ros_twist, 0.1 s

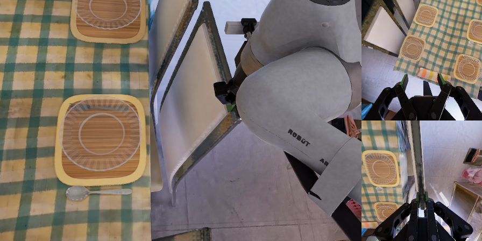R 627 -473 283, 5 -4 -100, -25 -97 2, 18. L 348 446 392, 48 0 -88, 1 -100 1, 87. Camera 427 -166 859, 32 -28 -91, -39 -91 15

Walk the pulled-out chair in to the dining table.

right_twist: {linear: {x: -0.072, y: 0.065, z: 0.001}, angular: {x: 0.00, y: -0.01, z: -0.16}}
right_gripper: {position: 0.000}
left_twist: {linear: {x: 0.000, y: 0.000, z: 0.000}, angular: {x: 0.00, y: 0.00, z: 0.00}}
left_gripper: {position: 0.087}
